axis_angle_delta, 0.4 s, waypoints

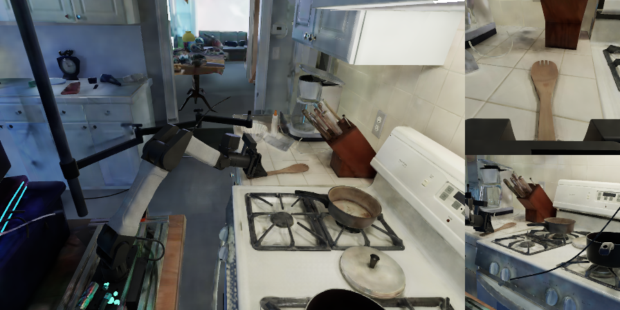R 469 410 11, 93 22 -28, 23 -97 1, 23. Camera 300 -488 602, 4 87 -49, 100 -4 1

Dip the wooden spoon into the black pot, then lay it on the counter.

position: 0.0 -0.1 0.1; rotation: -0.54 0.51 -0.67 0.2; gripper: 5.2
